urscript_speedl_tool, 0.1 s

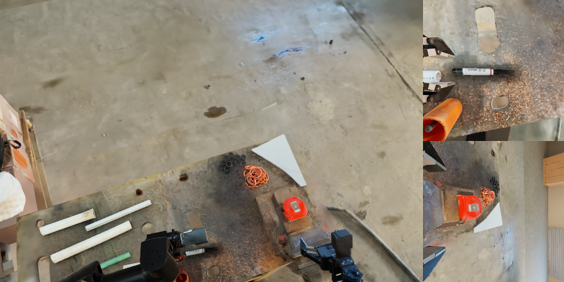R 338 1093 269, -18 58 80, 98 0 22, 107. L -107 1262 252, 18 98 5, 19 1 -98, 39. Camera 1337, 0 87 49, 100 0 0

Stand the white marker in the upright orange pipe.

speedl(in_tool([0.000, 0.000, 0.000, 0.00, 0.00, 0.00]), a=5) # right
rq_move(0) # right
speedl(in_tool([0.240, 0.026, 0.068, -0.08, -0.48, 0.02]), a=5) # left
rq_move(166) # left
